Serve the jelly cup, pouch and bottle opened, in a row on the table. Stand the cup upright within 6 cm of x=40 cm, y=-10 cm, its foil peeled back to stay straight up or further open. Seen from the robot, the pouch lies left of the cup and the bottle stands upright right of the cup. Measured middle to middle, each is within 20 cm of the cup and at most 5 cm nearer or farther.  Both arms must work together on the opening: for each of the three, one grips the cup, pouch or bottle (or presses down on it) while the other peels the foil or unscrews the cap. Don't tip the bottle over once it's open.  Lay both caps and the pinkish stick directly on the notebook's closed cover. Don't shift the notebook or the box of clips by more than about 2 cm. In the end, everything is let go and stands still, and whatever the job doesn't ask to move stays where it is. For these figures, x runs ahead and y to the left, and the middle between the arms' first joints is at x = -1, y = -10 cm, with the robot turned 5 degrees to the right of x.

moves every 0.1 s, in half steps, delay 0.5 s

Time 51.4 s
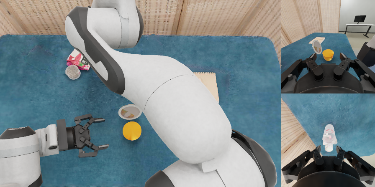C569 R458661364461591512471500404059e529592247 L473684286592534521522501402085e428555223

L498494494
L498496494
L498496494
L498496494
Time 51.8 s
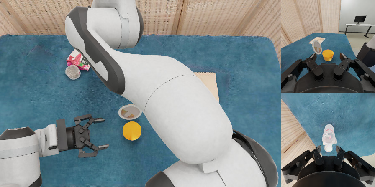C569 R458661364461591512471500404059e529592247 L473684285592533521522500402085e427555222

L496496495
L497496497
L497496497
L497498497
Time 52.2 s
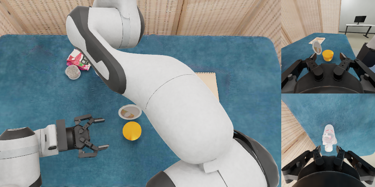C569 R458661364461591512471500404059e530592247 L473683285592533521522500403085e427554221

L498500496
L498500496
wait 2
R500500500500500500460
R500500500500500500460
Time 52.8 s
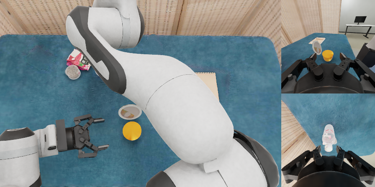C569 R458661364461591512471500404059e530592247 L473683285592533521522500403085e427554221

R500500500500500500460
R500500500500500500460
R500500500500500500461
R500500500500500500469
R500500500500500500470
R500500500500500500470
